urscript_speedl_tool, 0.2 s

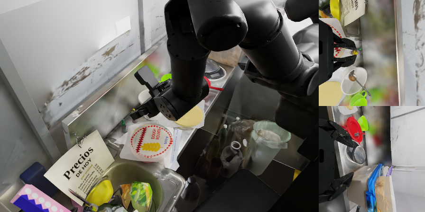R 423 624 1022, -74 25 63, 65 2 76, 95. L -93 617 616, -56 71 41, 59 0 81, 20. Camera 740, 0 68 73, 100 0 0

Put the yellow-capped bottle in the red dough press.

speedl(in_tool([0.000, 0.000, 0.000, 0.00, 0.00, 0.00]), a=5) # right
rq_move(0) # right
speedl(in_tool([0.103, 0.065, -0.180, -0.06, 0.01, 0.09]), a=5) # left
rq_move(219) # left
